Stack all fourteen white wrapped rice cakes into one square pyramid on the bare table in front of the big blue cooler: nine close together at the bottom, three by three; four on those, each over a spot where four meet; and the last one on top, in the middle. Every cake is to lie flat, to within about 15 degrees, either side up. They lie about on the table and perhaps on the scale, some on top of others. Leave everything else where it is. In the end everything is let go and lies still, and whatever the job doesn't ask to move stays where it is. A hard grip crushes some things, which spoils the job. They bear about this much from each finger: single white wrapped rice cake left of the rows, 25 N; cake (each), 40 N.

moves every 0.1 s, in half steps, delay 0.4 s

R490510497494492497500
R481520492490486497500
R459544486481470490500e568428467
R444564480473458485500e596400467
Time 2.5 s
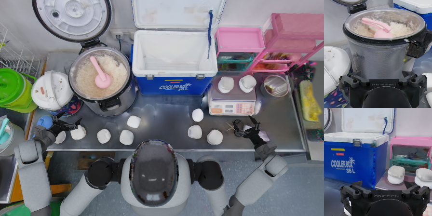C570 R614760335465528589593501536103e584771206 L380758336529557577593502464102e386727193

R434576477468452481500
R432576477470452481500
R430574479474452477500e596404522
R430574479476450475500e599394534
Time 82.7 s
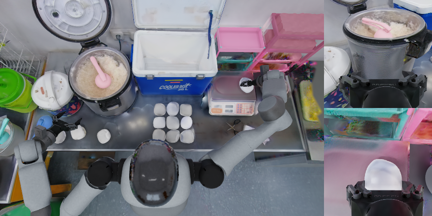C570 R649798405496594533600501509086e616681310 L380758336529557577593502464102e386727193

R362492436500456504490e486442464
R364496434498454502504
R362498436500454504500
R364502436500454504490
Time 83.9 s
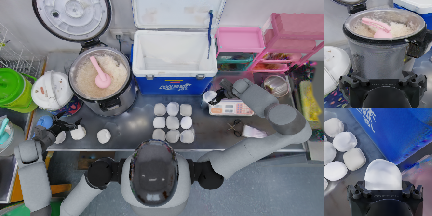C570 R579790373472594519554499584085e612657295 L380758336529557577593502464102e386727193

R383540442496460502490
R399544448496464502504
R435538465498478502500e475524546
R462530474496488500490e489524529
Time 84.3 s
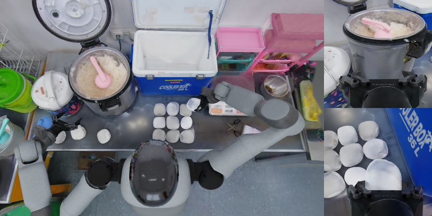C570 R549797360467594508518499598085e607659304 L380758336529557577593502464102e386727193

R485516488
R494504495498500500504
hold
R502500498498502502490
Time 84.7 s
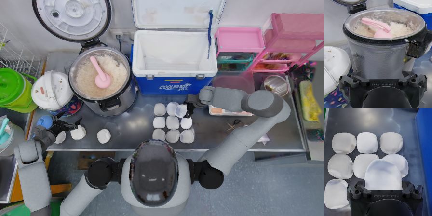C570 R536803353466594501500499600085e601661313 L380758336529557577593502464102e386727193

hold
R502502498498502500504
hold
R500500498500500500490
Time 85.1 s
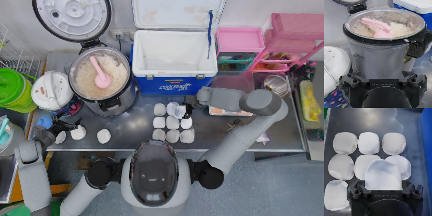C570 R534804353466594500499500600085e601663314 L380758336529557577593502464102e386727193

hold
R500500498500500500504
hold
R500500500500500500490
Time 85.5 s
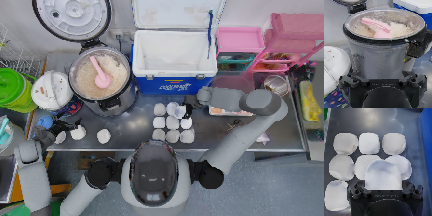C570 R534805353466594499499501600085e601663314 L380758336529557577593502464102e386727193

hold
R500500500500500500504
R500522500
R498544502500500500490
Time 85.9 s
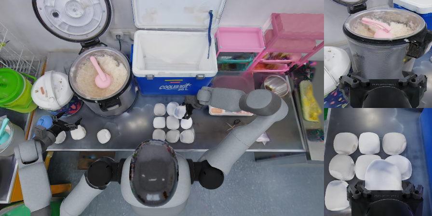C570 R534805352466594499499501600085e601663315 L380758336529557577593502464102e386727193

R498556498
R498554500500500500504
R500538498
R500524498e505524511
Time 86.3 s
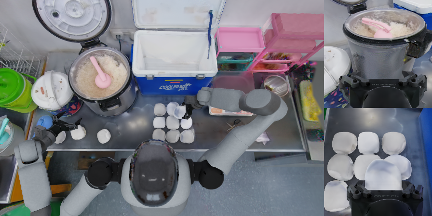C570 R534807353466594500500500600085e601664316 L380758336529557577593502464102e386727193

R500512502500500500490e506514505
R498504502
R500500502500500500504
hold
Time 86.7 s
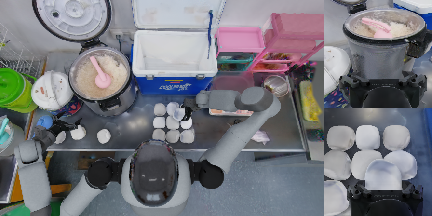C570 R534816352466594500500500600085e600670320 L380758336529557577593502464102e386727193

R500500502500500500490
R500502502500500500514 L491514493496506502500
R500502500500500500507 L481526486492512503500
R500482500 L459554472485522507500e462432520
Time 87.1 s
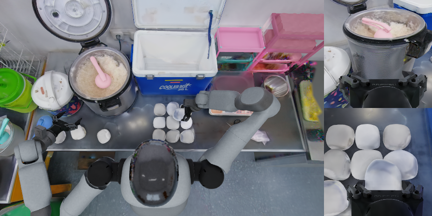C570 R534817352466594500500500600085e600672321 L380758336529557577593502464102e386726193

R498462500 L444576458479530510500e450426535
R523434490500502500500 L429592451473530513500
R551418477500504500500 L426590452475532513500
R580426468500508500500e571462393 L427588450476532516500
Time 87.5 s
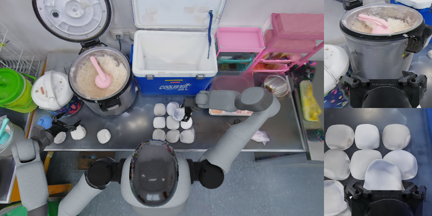C570 R534816352466594499500501600093e601670319 L378763333535561571589503454102e381721197

R595440459500510500500e578478381 L423588450478532518500e458490558
R603450454498512502500 L434578455480530516500e466500553
R603452454498510500500 L441568464484524515500
R605456454500512500500 L462548476491516509500
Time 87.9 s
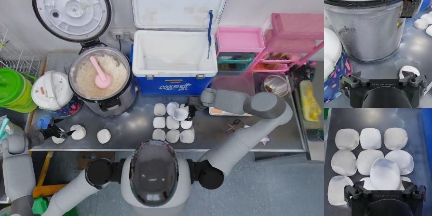C570 R543802349466594500502501600093e608663305 L364782323542577548574502432102e371711206

R605456454502512502500e542500366 L481536486493508505500
R595464459502512502500e526500380 L494518495
R582468466504512500500 L500506498
R561478476504508498500
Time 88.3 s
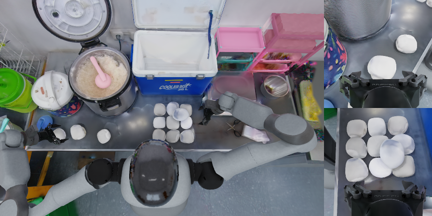C570 R562793340466594501508502600093e619659284 L354795316542585533560501420102e365710215

R540486484502506498500
R517494490
R506500497
hold
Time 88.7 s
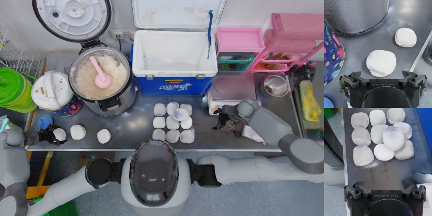C570 R582786332466594505516500599093e623657263 L353798315541586530558500419102e364710217

hold
L515518510495508506500
L530536519491514511500
L542550526493514509500
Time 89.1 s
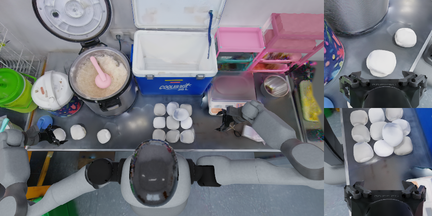C570 R584785331466594506517500599093e622656260 L353798315541586530558500419102e364709217

L540560522495510506500e487516527
L531560513e492522521
L526550517
L515536510
L512524505
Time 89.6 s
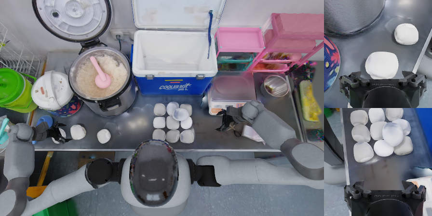C570 R584785331466594506517500599093e622656260 L358806318537590523552501415102e362709222

L506510505
hold
Le502510496
Le502510496
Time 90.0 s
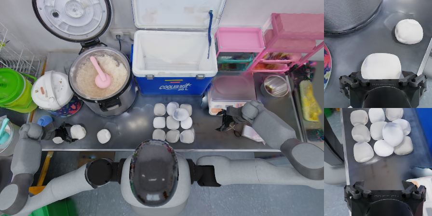C570 R584785331466594506517500599093e622656260 L362816320537590522551500414102e361712226

hold
hold
hold
L500500500500500500479
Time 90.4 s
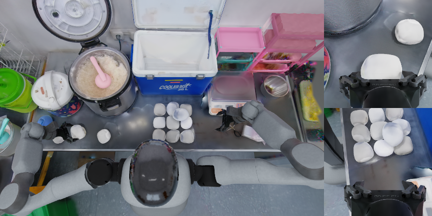C570 R584785331466594506517500599093e622656260 L363816321537590522551500414102e360712226

L500500500500500500479
L500500498500500500485
L500502498500500500491
L500480498500500500491
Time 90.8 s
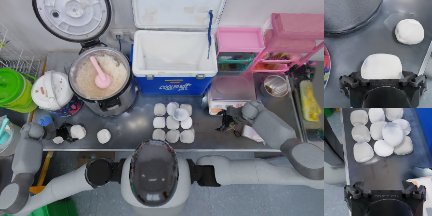C570 R584785331466594506517500599093e622656260 L363816321537590522551500414097e360713226

L500460498500500500491
L549444497504504500490
L598442490506508499490
L640458486507514495490
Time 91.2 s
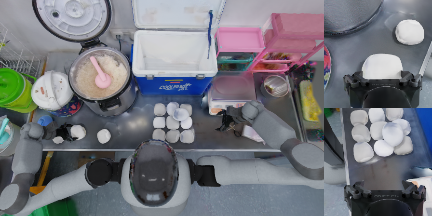C570 R584785331466594506517500599093e622656260 L363815320537590521551499414090e361713224

L650472491508516497490
L655482496506518497490
L655488498507518495490
L654490504505518494490
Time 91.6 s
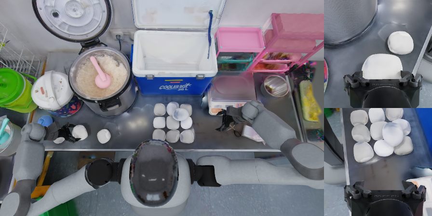C570 R584785331466594506517500599093e622656260 L374806318538590523550501413090e364713218

L656490506504518496490
L655490514504520496490
L655492514503520494490
L651494521502520496490
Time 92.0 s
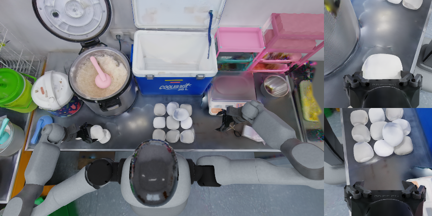C570 R584785331466594506517500599093e622656260 L403804318542588522541504409090e365713216

L646494523500520498490
L642494528500520500490
L633498532500518500490
L627500535500516502490
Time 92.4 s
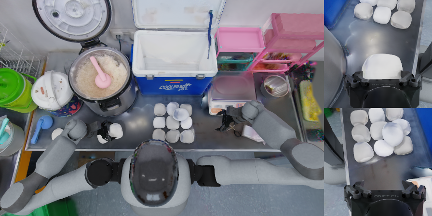C570 R584785331466594506517500599093e622656260 L437803322547586518529505404090e359712236

L621502540500516504490
L622500551500516504490
L625500559500514504490
L626500569500514504490e624458667
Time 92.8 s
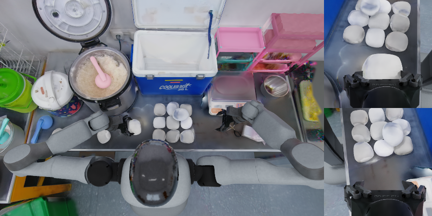C570 R584785331466594506517500599093e622656260 L463802328549586513519504402090e357706270

L625500575497512506490e642450647
L606500581499508508490
L594500580499506506490
L563504557e591470551
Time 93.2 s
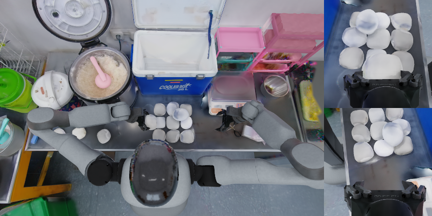C570 R584785331466594506517500599093e622656260 L492803338548588504507501400090e376699312

L538506540502500502490e569462531
L510506521
L505500509
L504496502
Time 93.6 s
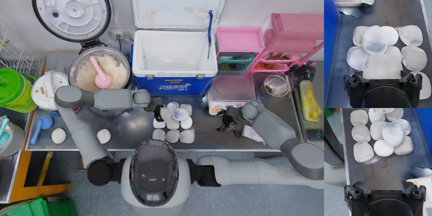C570 R584785331466594506517500599093e622656260 L510804349544590500501500400090e397694331

L504496502
L504496502
L504496502
L504496502
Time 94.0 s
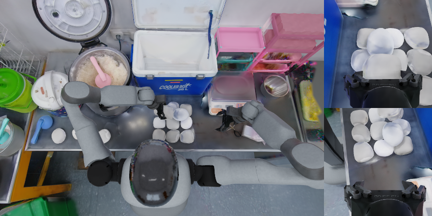C570 R584785331466594506517500599093e622656260 L513805353543590501501500400090e405690334

L504498500
L502498500
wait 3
L498522500
L496544500
L494560497e533500515
L496556498e541492516
L494538503
L492526503
L496514500e516492506
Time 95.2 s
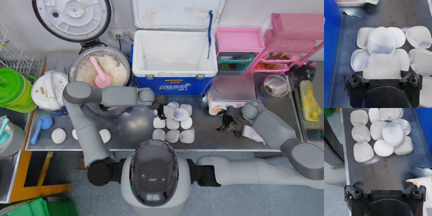C570 R584785331466594506517500599093e622656260 L513810353544590501501500400090e406692335

L496508500e516488504
L498502504
L496504502
L498504500
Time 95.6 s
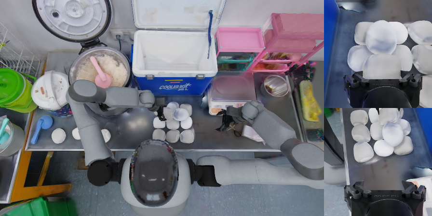C570 R584785331466594506517500599093e622656260 L513816353544590501501500400090e410691337

L498504500
hold
L498502500500500502514
L498502500500500502512
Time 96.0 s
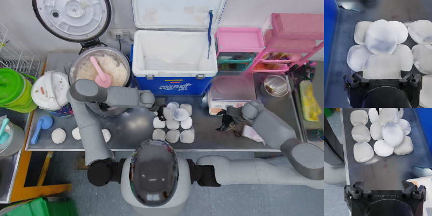C570 R584785331466594506517500599093e622656260 L513817353543590501501501400090e412689338

L498480500500500500509
L498456500e507450489
L462440476500492502500e473430469
L423440450500486504500
L387464424496482504500
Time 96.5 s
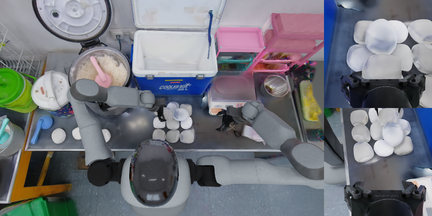C570 R584785331466594506517500599093e622656260 L513816353543590501501500400099e411688337

L380478417496480504500
L372490417495480506500e410460413
L375490421495482506500e420458401
L373494429495482506500
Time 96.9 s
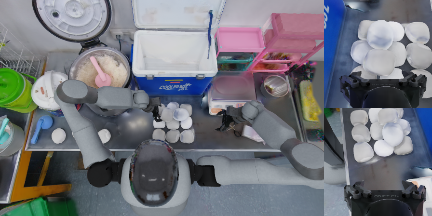C570 R584785331466594506517500599093e622656260 L502805349542591505510501400101e403678329

L372498435495480506500
L379500440495482506500e427492370
L389500447496484504500e451482372
L394500455496484502500
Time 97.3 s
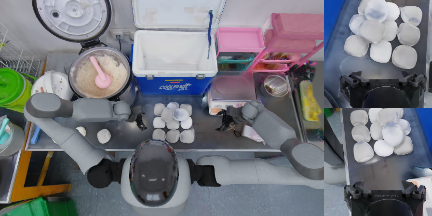C570 R584785331466594506517500599093e622656260 L475802335538592510524500403101e383671309

L398502459498484502500
L391506463498484502500e524430422
L381508462498482504500e542418444
L363510466500480504500
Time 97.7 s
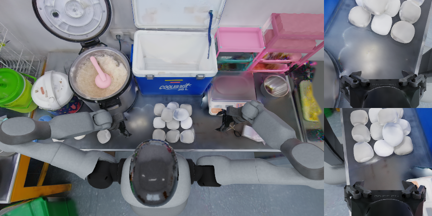C570 R584785331466594506517500599093e622656260 L450802325533594512536499407101e369668284

L361512466500482502500
L366518472500482504500
L379520480502484502500
L417516488502488500500
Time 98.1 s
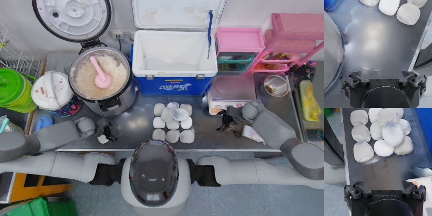C570 R584785331466594506517500599093e622656260 L425803317531594516548499412101e372656267

L442514494502492502500
L478508500
L492504499
hold
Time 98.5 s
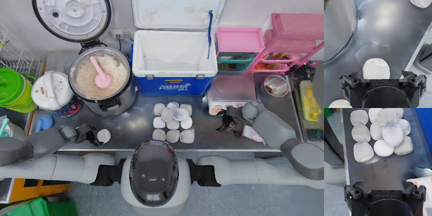C570 R584785331466594506517500599093e622656260 L404807313529594519556500417101e375651263

hold
L506522505
L513542509
L519558512
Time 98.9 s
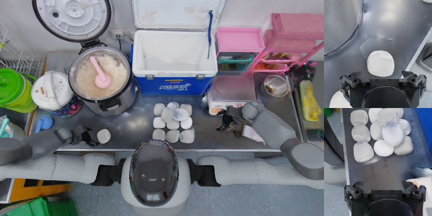C570 R584785331466594506517500599093e622656260 L399808312528594521558501419101e373653263

L519566514
L519562514
L515554512
L509536509
L506524505
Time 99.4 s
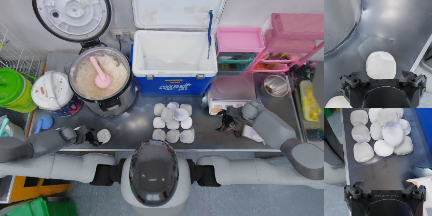C570 R584785331466594506517500599093e622656260 L402819315528594521558501419101e368662265

L500512504
L498504502
hold
hold
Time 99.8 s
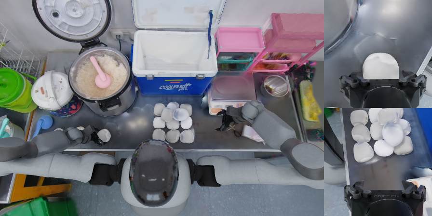C570 R584785331466594506517500599093e622656260 L405827316528594521558501419101e362673267

hold
L500502498498500500474
L500502498498500500474
L500500500500500500481
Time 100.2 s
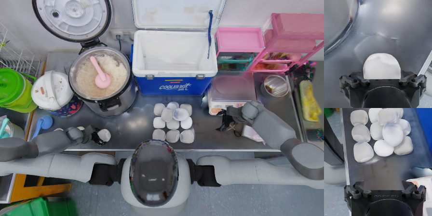C570 R584785331466594506517500599093e622656260 L405828317528594521558501419101e362674267

L500500500500500500492
L500480500500500500493
L500458500500500500493
L537430508500512500490
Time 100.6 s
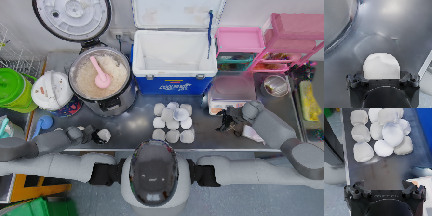C570 R584785331466594506517500599093e622656260 L405828317528594520558500419083e362673267

L577416512498522500490
L617428520500530498504
L633452519500534498500
L631468513498532498500
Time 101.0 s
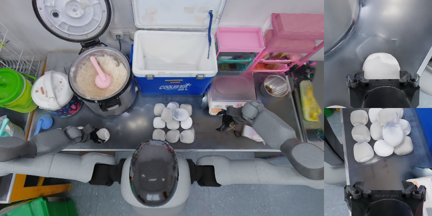C570 R584785331466594506517500599093e622656260 L406820317528594519556500417082e364669267

L619474514500526498500e482554542
L603482512500522498500e492542556
L594486507500520498500
L592488507500518498500
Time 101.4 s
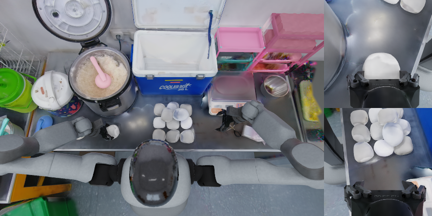C570 R584785331466594506517500599093e622656260 L426810320530594512539499408081e365668268

L596488508500518498500e544482603
L610488509502520498500e577460632
L624488511502522498500
L636488510500524498500
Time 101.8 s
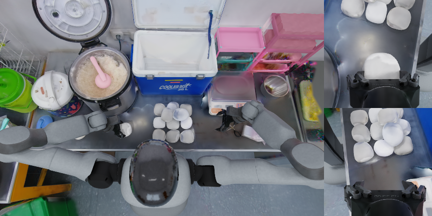C570 R584785331466594506517500599093e622656260 L446807323532594507525499403081e364676281

L641490514502522498500e630476626
L643492517502520498500e644476611
L641494516502520500500
L629498517502516500500
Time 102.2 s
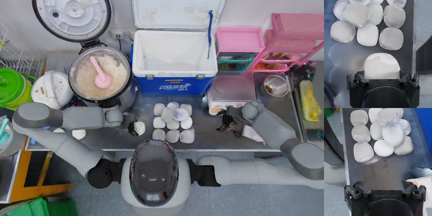C570 R584785331466594506517500599093e622656260 L473804325534594502510499400081e382672308

L615502518502512498500
L575510514502508498500e592490529
L545514511e571484515
L513510507
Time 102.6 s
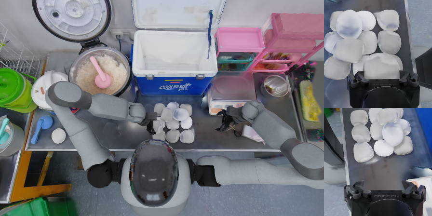C570 R584785331466594506517500599093e622656260 L498803327534594499498499400081e405669327

L504502504
hold
hold
L500522500
